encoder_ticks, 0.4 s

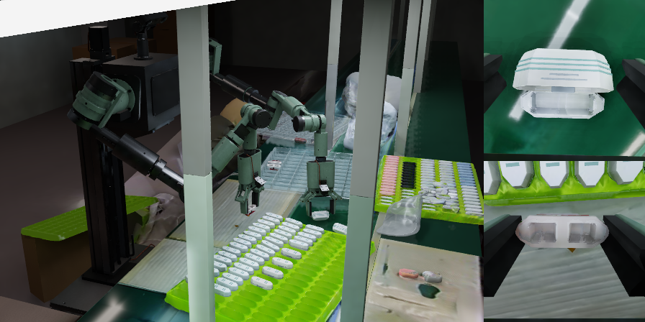R joints 149 -94 -104 -85 28 134 61, 403 -129 81, 1 1 -100, -25 -97 -1, 54. L joints 13 98 -24 -35 -70 75 8, 612 44 11, 8 -15 -99, -87 -49 0, 74. Camera 938 -1677 846, -32 88 -34, 94 34 0
3740,977,870,1083,2361,3575,2737,54,2194,3159,1779,1651,1253,2900,2142,74

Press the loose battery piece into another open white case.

3740,977,870,1083,2361,3575,2737,50,2197,3167,1781,1667,1253,2892,2154,68
